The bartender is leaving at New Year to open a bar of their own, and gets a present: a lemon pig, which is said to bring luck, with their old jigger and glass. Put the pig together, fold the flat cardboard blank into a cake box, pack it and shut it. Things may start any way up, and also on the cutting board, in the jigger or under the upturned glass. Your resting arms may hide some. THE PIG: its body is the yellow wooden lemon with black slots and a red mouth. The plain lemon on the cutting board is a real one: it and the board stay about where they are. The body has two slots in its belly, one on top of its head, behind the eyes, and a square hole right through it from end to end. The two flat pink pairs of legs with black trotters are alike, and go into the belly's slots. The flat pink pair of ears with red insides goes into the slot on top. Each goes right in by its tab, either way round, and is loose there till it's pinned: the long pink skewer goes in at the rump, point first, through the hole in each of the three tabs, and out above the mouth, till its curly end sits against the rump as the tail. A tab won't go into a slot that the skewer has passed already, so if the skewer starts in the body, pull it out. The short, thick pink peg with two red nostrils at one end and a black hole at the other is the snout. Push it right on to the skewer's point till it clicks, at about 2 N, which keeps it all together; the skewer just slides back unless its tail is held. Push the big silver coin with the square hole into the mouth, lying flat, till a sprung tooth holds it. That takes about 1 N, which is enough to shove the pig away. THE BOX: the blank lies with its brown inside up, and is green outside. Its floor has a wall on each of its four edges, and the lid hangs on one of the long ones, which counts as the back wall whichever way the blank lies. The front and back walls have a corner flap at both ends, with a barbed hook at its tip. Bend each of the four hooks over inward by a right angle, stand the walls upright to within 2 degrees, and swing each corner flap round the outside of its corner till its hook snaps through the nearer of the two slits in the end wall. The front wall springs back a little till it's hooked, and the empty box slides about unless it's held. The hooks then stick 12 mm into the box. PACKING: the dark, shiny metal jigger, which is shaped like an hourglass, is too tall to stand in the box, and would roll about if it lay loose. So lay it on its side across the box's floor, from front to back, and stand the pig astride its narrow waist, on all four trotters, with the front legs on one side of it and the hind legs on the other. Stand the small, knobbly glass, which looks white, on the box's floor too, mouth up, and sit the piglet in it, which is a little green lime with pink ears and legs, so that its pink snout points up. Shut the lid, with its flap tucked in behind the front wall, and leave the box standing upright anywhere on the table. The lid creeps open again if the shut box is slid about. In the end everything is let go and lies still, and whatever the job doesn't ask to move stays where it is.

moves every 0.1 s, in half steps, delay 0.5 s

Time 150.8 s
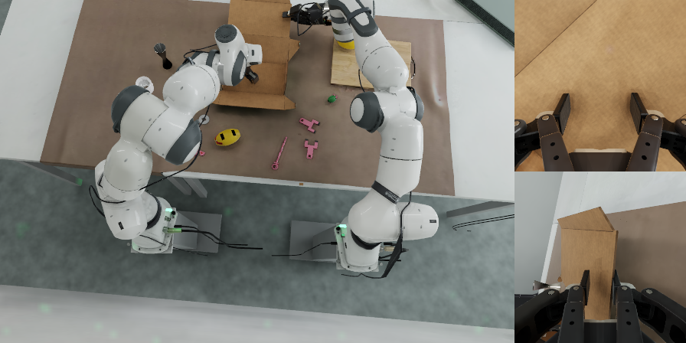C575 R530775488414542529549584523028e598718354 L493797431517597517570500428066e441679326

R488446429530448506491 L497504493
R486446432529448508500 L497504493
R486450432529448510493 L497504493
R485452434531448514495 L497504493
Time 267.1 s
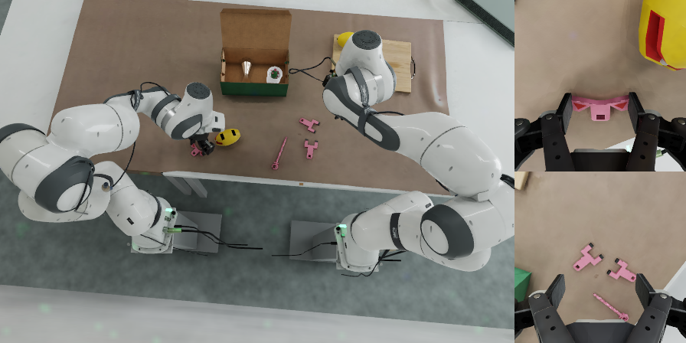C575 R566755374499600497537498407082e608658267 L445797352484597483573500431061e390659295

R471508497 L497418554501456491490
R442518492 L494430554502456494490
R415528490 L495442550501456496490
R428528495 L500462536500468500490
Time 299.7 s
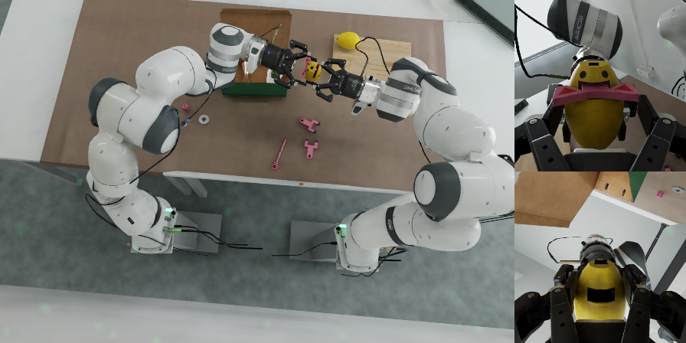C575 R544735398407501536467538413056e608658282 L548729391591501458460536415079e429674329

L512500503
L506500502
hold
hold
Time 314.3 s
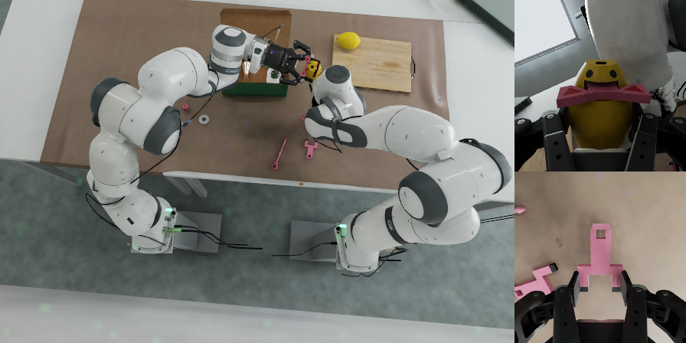C575 R560790375501600500549499587050e599658284 L550728393592500461463534414059e430674329

R532358541527488492490
R525352549527488489490
R501350552524488490490
R479350551521490490490e511508469
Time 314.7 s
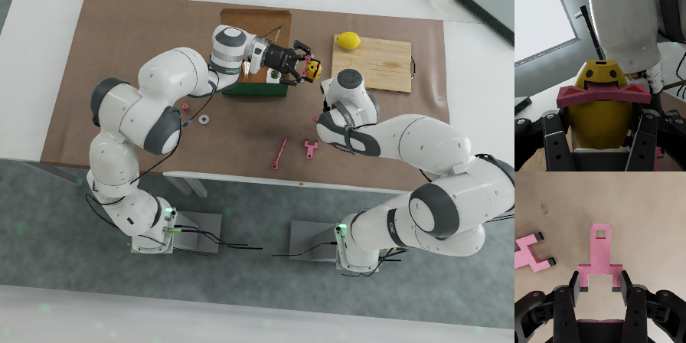C575 R571785374505600506547492588050e604658275 L550728392592500461463534414059e430674329

R459352549518490491490e505504489
R448354552517492492490
R455400537511494495490
R468446526
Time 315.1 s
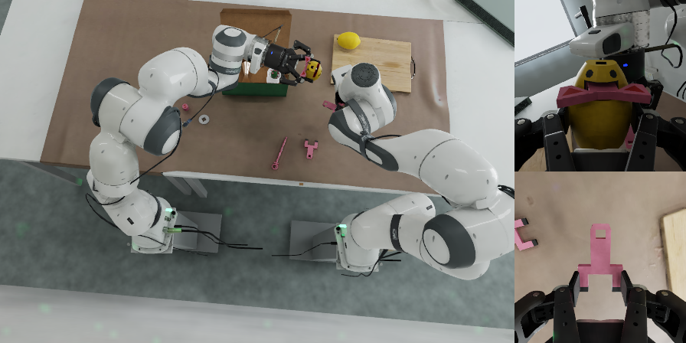C575 R576764380508597522542477588050e609660261 L550728392592500460463534414059e430674329

R480486515
R486504510
R487506508
R486506510
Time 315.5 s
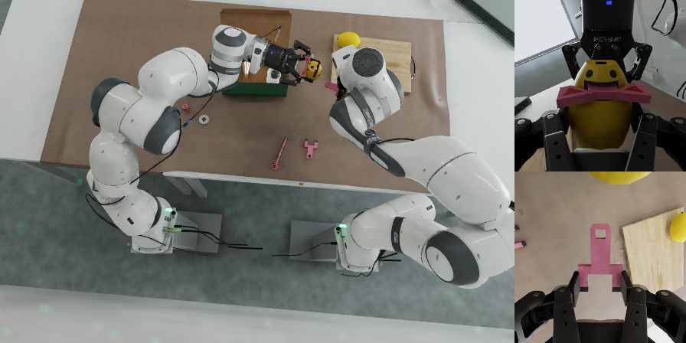C575 R573741386511594533536465586049e610661255 L550728392592500460463534414059e430674329

R488506511
R490506510
R495504511
R499504509
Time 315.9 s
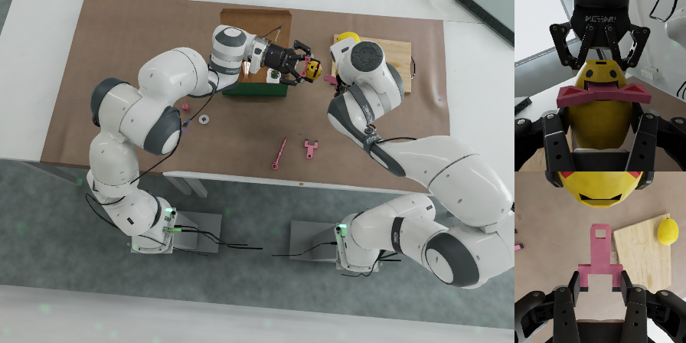C575 R571736387512593535535463586049e610661254 L550728392592500460463534414059e430674329

R499500504
R501500503
R501498498
hold
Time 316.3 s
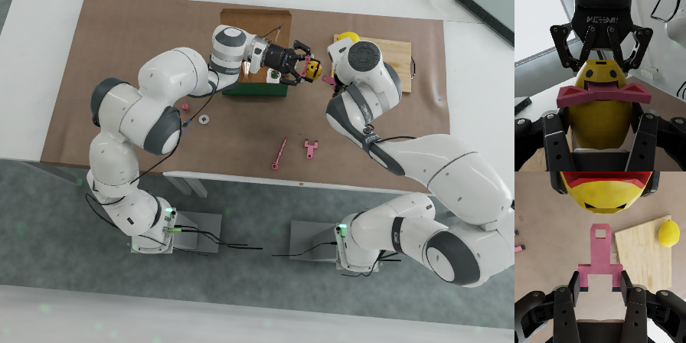C575 R570737388511593535535463586049e610661256 L550728392592500460463534414059e430674329

R501498496
R501498496
hold
hold
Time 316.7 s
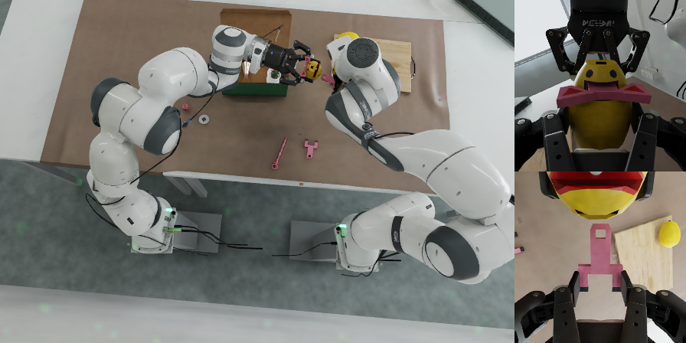C575 R570737389512593534535464586049e610660258 L550728392592500460463534414059e430674329

hold
hold
Re501502496
R501500496e502502497
Re502502497
Re502502497
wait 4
R501504498
R501504498
hold
hold
hold
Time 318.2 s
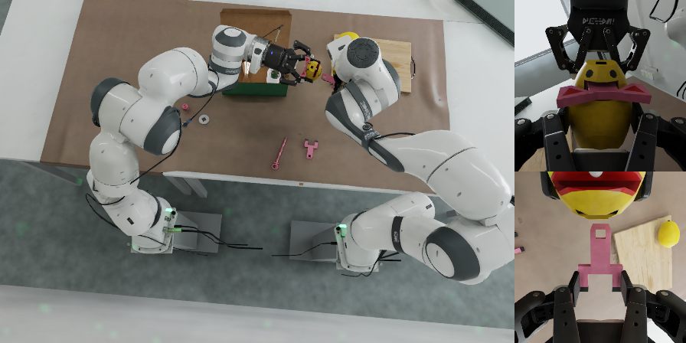C575 R569737389512593534535464586049e610660257 L550728392592500460463534414059e430674329

hold
hold
R496498502
R493498503499502502490
R491498503
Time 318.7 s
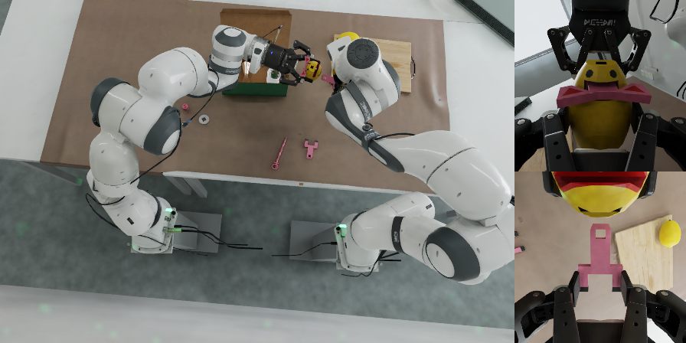C575 R570737388512593534535464586049e610660257 L550728392592500461463534414059e430674329

R488496504498504499490
R488496504
R487496505
R488496507
R487496508
R488496511
R488496511
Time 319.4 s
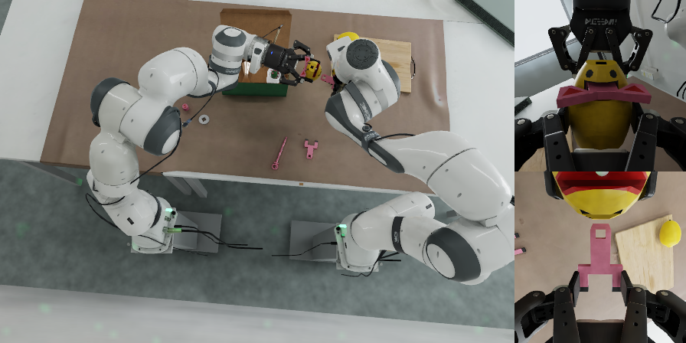C575 R569737388511593534536464586049e610660257 L550728392592500461463534414059e430674329

R487496513
R485496514
R485496514
R488496514
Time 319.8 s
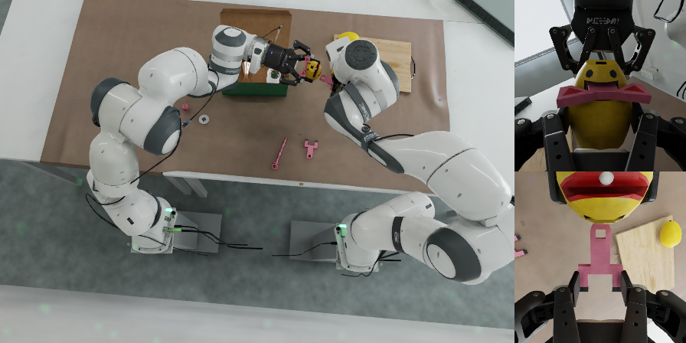C575 R568737388511593534537464586049e610660257 L550728392592500461463534414059e430674329

R490496515
R490498515
R490498515
R494502513
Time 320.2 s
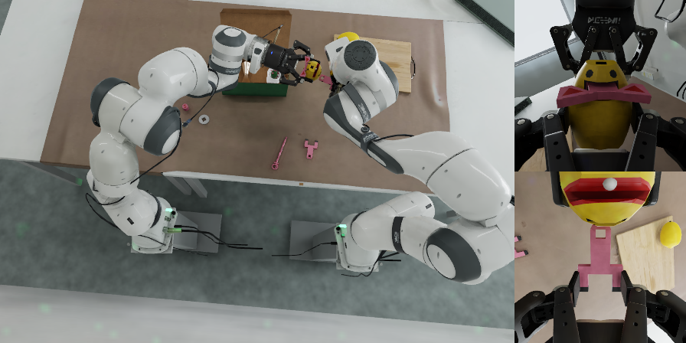C575 R567737388511593534537464586049e610660257 L550728392592500461463534414059e430674329

R497502512
R500502507
R503500502
R507500497
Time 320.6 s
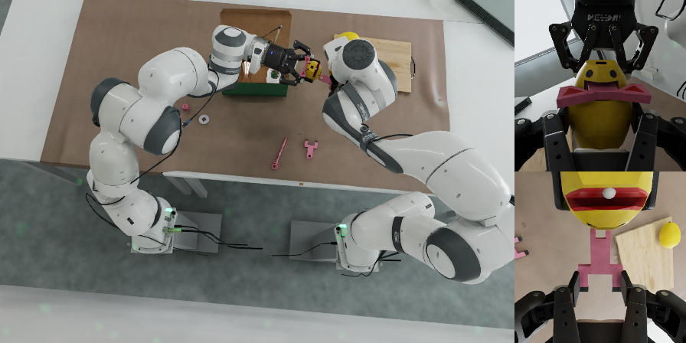C575 R567736388512593534537464586049e610660258 L550728392592500460463534414059e430674329

R506498495
R503498495
R502498494
R502498494
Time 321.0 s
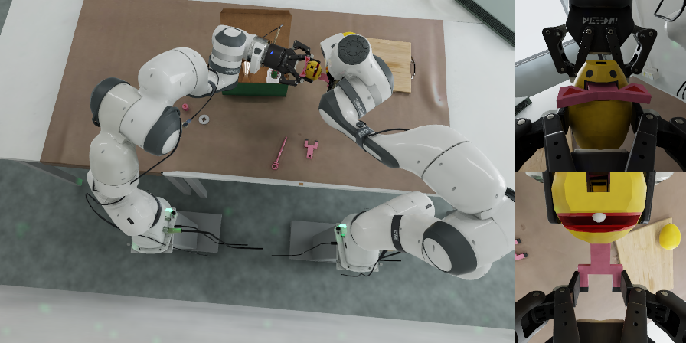C575 R565737390513593533536465586049e608659261 L550728392592500460463534414059e430674329

R502498494
R502498494
R502498494
R498498496
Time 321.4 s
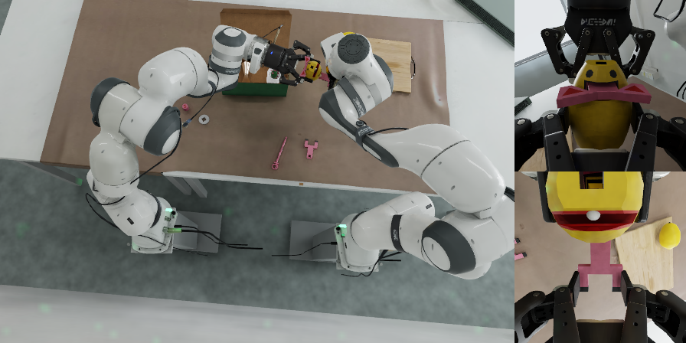C575 R566737390513593533537464586049e608659261 L550728392592500460463534414059e430674329

R492500497
R486500500
R482502502
R477502506
R472502510
R475502512
R472502517
R468502519
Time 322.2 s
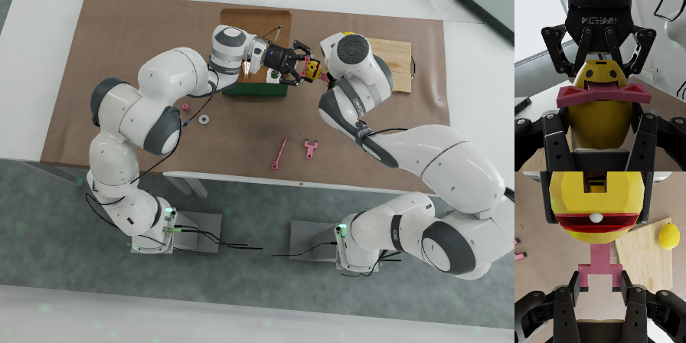C575 R565736390513593533536464586049e608659260 L550728392592500460463534414059e430674329

R462502520
R464502521
R461502522 L502504501
R461502522 L502504501
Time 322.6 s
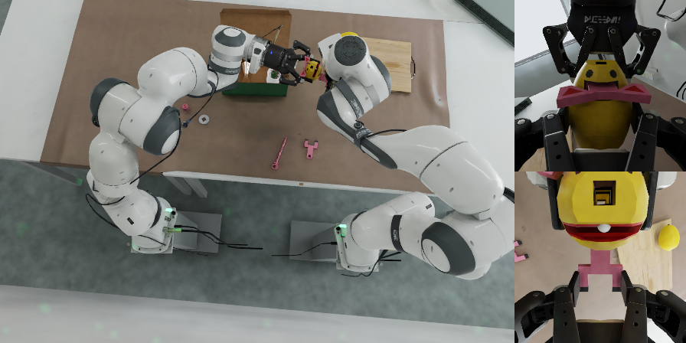C575 R564736389513593534536464586049e607659260 L550728392592500460463534414059e430674329

R465502520 L502504501
R470502519 L502504501
R474502516 L502504501
R478502514 L502504501
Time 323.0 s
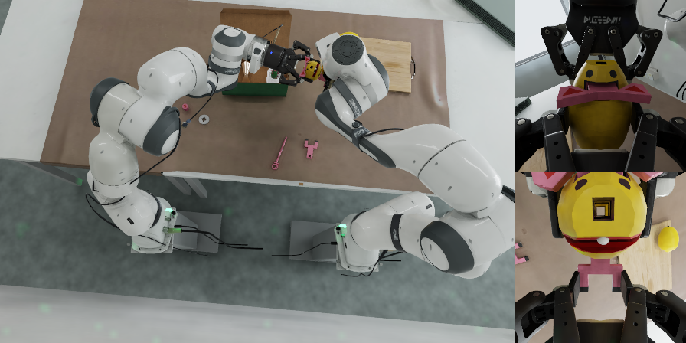C575 R562736390513593534536464586049e607659261 L550728392592500460463534414059e430674329

R480502511 L501504503
R484502509
R491502506
hold
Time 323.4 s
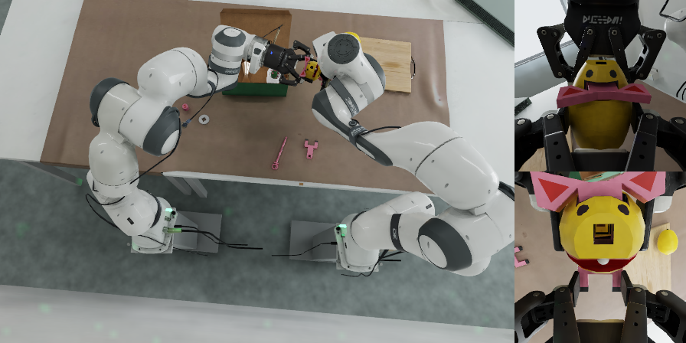C575 R560736391514593534536463586049e606659263 L550728392592500460463534414059e430674329

hold
L503500495
L503500495
L503500495
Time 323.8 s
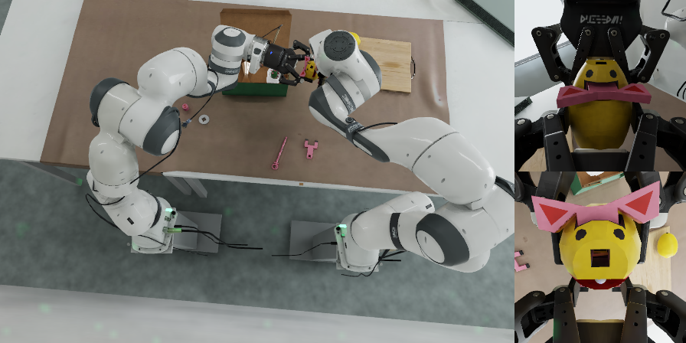C575 R558736393513593534536464586049e605658265 L550728393592500461463534414059e430674329

L502500497
R501500498501500503515 L502500497
R501500498501500503515 L502500497
R501500498502500501515 L502500497
R501500498502498501509
L498498506
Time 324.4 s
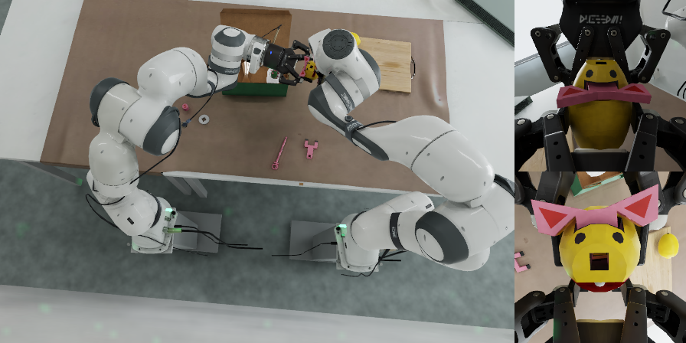C575 R557737393513594533537465586049e605658266 L550728393592500461463534414059e430674329

R502502497 L496496509
R503502495 L496496509
R503502495 L496496509
R503502495 L497496508
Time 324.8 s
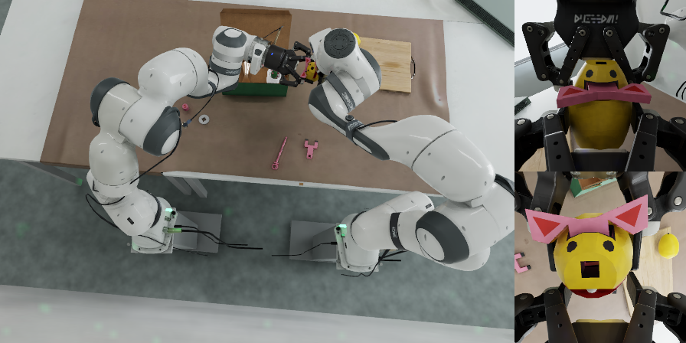C575 R557736393512594533537465586065e605658266 L551729391592500460462534414059e430674329

R503502495 L498494506
R503502495 L499494502
R511474481 L500494500
R518446466 L501496498
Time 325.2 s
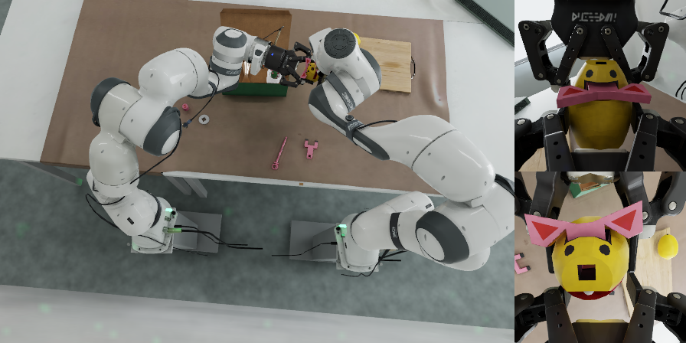C575 R557736393512594533537465586064e605658266 L551729391592500460463534414059e430674329

R543462459498512503500
R563490454494526505500
R562512462494528505500
R561540464493536507500
